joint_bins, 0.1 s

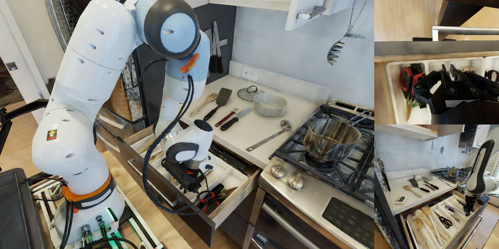R joints -22 34 10 -153 2 176 -18, 302 -44 -105, -19 13 -97, -2 99 14, 21. Camera -34 -491 652, 51 62 -60, 76 -65 -3

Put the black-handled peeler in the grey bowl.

129 131 128 130 128 129 129 60
